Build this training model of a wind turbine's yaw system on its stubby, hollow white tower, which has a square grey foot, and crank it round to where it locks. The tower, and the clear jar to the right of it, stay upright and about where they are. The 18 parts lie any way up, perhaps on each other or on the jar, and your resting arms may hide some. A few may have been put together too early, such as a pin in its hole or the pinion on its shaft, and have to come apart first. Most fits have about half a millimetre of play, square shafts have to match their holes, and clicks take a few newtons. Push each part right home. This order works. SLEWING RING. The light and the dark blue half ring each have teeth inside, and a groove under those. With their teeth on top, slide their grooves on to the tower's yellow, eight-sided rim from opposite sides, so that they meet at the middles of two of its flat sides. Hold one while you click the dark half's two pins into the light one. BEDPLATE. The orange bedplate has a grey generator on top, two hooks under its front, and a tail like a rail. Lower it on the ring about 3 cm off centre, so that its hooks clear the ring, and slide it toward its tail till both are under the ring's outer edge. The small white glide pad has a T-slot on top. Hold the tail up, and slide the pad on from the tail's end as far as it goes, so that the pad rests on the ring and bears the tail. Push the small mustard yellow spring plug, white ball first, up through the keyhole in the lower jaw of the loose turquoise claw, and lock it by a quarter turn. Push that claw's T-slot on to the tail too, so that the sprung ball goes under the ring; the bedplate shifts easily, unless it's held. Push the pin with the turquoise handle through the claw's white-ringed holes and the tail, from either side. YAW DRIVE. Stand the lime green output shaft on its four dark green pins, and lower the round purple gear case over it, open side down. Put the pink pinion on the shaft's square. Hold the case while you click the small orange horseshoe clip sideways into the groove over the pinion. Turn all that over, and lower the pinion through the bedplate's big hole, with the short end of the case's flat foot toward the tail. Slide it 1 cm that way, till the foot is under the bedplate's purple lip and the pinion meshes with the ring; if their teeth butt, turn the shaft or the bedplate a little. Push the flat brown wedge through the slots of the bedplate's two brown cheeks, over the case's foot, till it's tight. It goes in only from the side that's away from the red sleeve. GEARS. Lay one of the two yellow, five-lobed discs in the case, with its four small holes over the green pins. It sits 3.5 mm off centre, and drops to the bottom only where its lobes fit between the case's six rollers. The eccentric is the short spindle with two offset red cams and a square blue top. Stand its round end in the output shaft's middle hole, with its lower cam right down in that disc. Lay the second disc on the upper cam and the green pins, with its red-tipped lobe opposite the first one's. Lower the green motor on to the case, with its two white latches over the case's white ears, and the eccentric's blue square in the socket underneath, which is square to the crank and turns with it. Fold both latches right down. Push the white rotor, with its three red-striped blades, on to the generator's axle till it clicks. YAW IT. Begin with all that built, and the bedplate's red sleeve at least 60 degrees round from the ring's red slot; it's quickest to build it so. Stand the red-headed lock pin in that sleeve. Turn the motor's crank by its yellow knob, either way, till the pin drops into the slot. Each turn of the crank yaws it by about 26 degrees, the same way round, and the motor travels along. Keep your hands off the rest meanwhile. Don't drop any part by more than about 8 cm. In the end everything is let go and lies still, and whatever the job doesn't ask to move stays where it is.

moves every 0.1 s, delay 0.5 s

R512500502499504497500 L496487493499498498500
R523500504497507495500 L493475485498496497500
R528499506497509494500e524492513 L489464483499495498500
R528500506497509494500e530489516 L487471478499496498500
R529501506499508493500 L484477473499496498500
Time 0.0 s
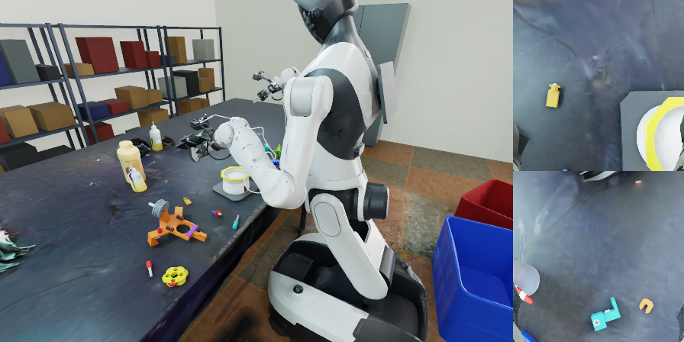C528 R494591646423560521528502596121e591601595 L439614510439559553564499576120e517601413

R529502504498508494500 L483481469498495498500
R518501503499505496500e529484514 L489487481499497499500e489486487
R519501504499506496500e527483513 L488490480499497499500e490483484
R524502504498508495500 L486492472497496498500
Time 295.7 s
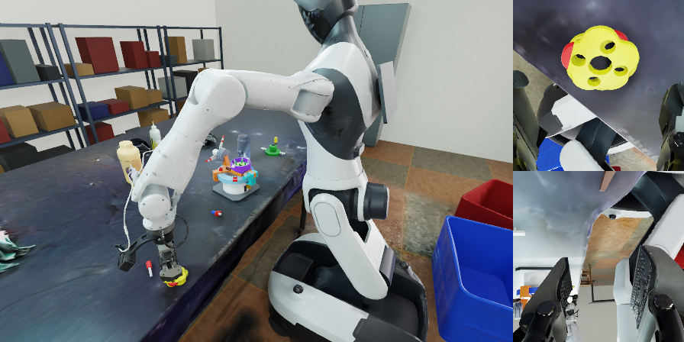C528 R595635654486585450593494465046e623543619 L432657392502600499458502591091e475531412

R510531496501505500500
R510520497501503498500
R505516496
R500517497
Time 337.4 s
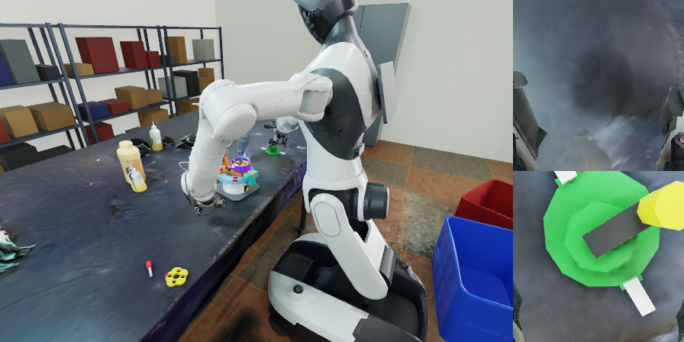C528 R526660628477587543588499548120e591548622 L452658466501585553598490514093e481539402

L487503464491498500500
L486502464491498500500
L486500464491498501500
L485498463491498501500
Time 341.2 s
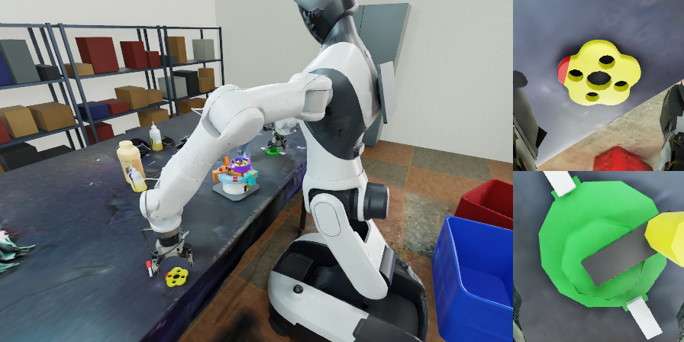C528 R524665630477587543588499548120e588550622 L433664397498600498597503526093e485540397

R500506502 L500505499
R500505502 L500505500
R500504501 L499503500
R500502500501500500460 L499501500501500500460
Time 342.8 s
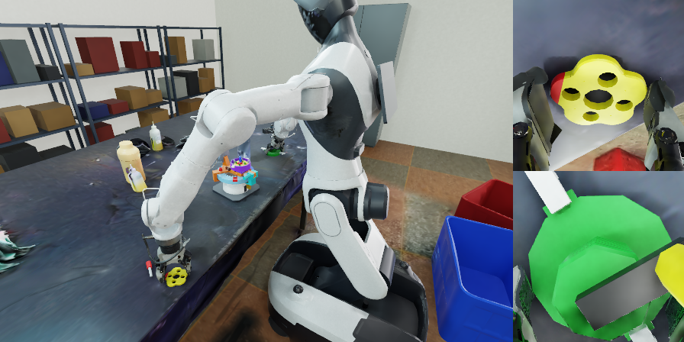C528 R523670633477587544588499548104e583551621 L433670396498600497597503525068e481543402

R500478502500500500460 L500480501
R499478502499496499460 L491478512
R498482501499491497460 L484479524
R498483502499489496460 L479479530501501501490
R498488503500493497460 L486487519
R496488501500493498460 L491488521
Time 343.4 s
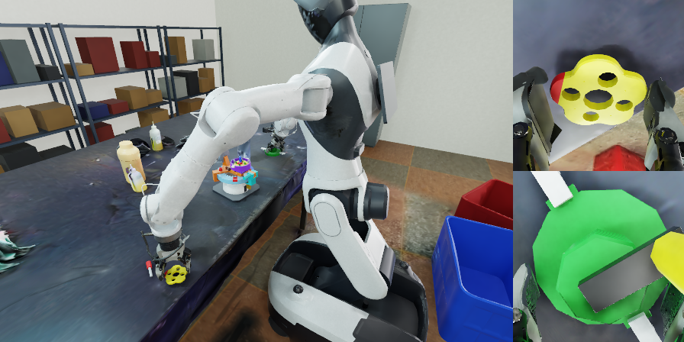C528 R523667632478587543588499548089e584549621 L434666395499600497597502525068e483541400

R497487498499490497460 L495485527500501500490
R496484498499489497490e494477496 L493481536
R496488500501493498490e493483497 L495488523
R496489499501492498490 L497489523
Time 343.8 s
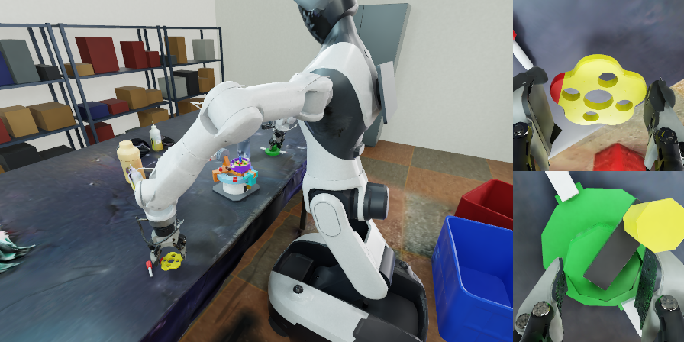C528 R524661631477590538582496558054e587542621 L429658402498600497597503525068e484539398

R497489496499490497490 L499487528500501500490
R496486495499489497490 L498483537
R496489499500493499490 L498489524e501500499
R497490498500492499490 L500489524e501501499
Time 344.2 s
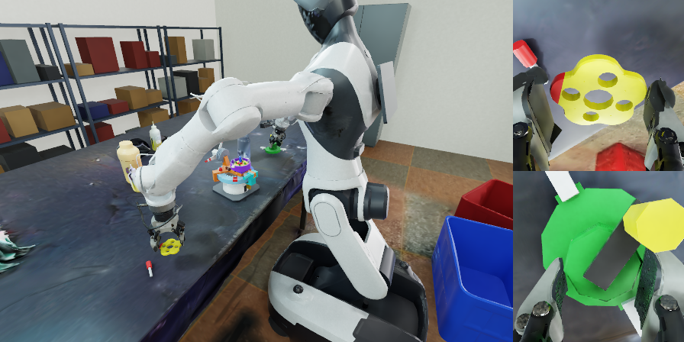C528 R524658629477592533575495566054e586537621 L427653411498600496597502525068e484537399

R497489495499490498490 L505488528501501500490
R496487493499488498490 L505485536
R496490497500493499490 L501490524
R497492497500493499490 L502490524
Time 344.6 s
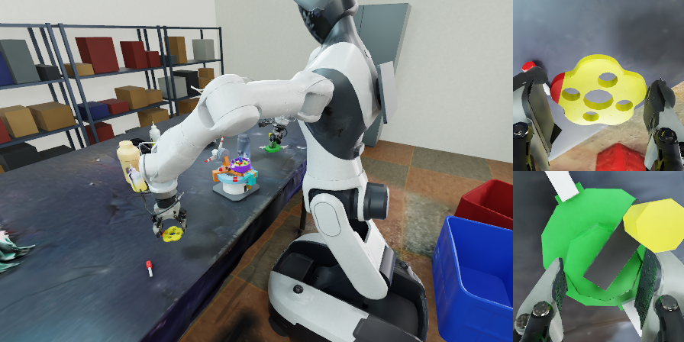C528 R523654627477593528565493576054e584531620 L426648421499600497597502524068e483536399

R496491494499490499490 L505488528
R496489493499488498490 L505485537500502500490
R497491497500493499490 L503490523
R496491497500492500490e504495499 L504491523
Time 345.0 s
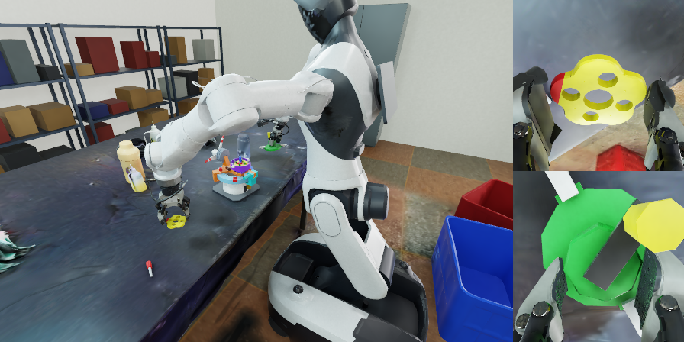C528 R523651624477595523554493584054e584527618 L427644432498600497597502523068e483535399

R497491493499489499490e504494499 L507489528
R496490491499489499490 L508486537501502500490
R496492496500493500490 L504491523e496500505
R496492496500492500490 L505492522e496501505
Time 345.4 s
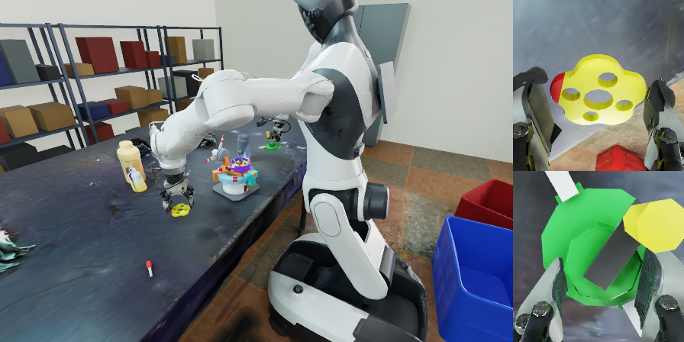C528 R522648620477596517542494591054e583523617 L429639443498600497597502522068e481533402

R497492493499490500490 L509491527
R496490491499488500490 L511488536500502500490
R497493496500493500490 L506492522
R496493496500493500490 L507492522
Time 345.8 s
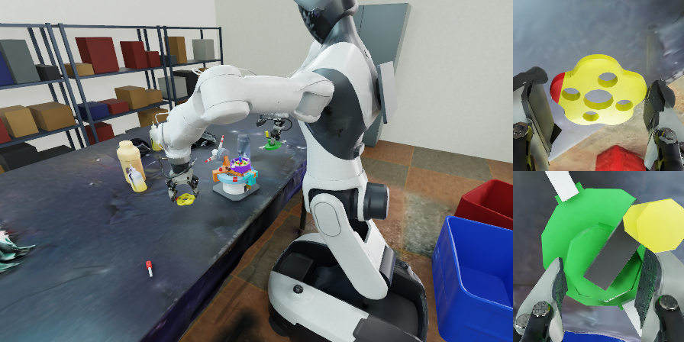C528 R522646617477597512529495596054e583521616 L431634454498600498598502522068e479531406

R496492493499490500490 L510490527
R496490491499488500490 L512487536501502500490
R497493496500492500490 L506492522
R497493495500492501490e504499501 L507493522
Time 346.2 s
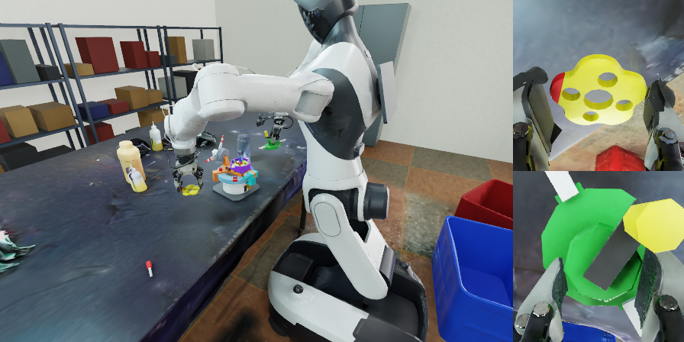C528 R522644614476597507517497599054e583518615 L434631463499600498598502521068e477531409

R496492493499490501490e505498501 L511491527
R495491490498489501490 L514488535500502501490e492501517
R495493495499493501490 L508493521e495503510
R496493495500493501490 L511495522
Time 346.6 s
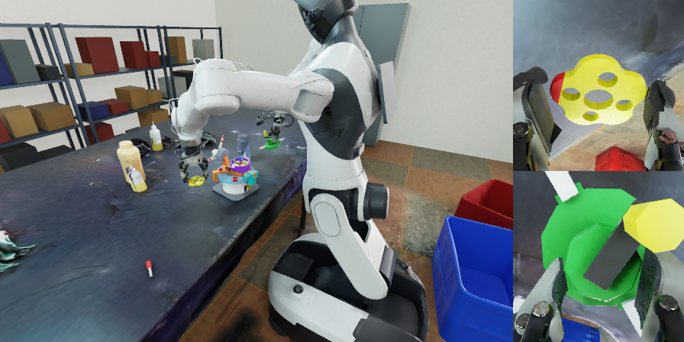C528 R521641610477597501504499600054e583516614 L438628474499600498598502521068e474529414

R496492493499490502490 L514493527500501499490
R495491490498488502490 L516490534
R496494495499493501490 L509494521
R496493496500492502490 L510495520
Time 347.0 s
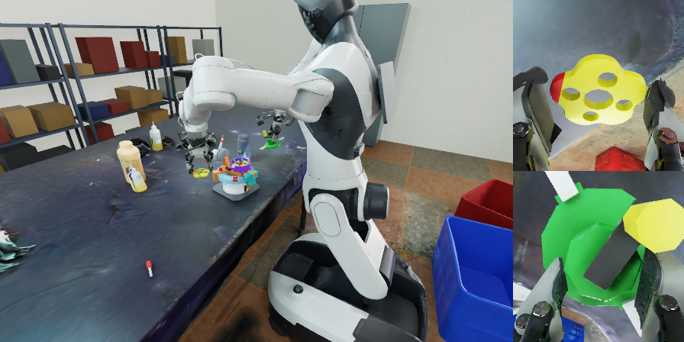C528 R521639606477597495489502599054e584515614 L442623485498600498598503519068e471527420

R495492493499489502490 L515494525
R495491490499488502490 L518492533500502500490
R495493495500493502490e504500501 L512495520
R495493494499493503490e506501502 L512496519
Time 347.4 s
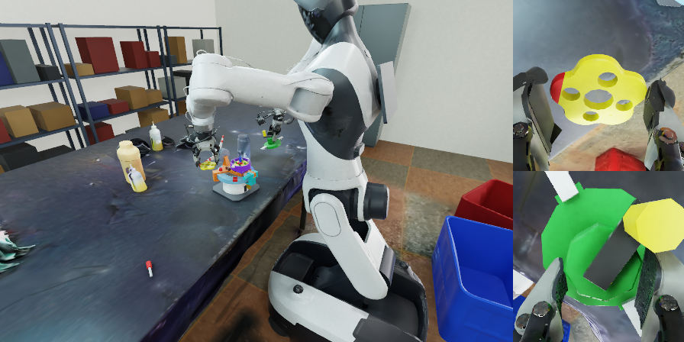C528 R521637603478597490476505597054e584514613 L447621495498600498598502518068e469526427

R495492491498490503490 L517496524
R495491489498489503490 L522494531500502500490
R495493495499493503490 L513496519
R495493494499493503490 L516498517
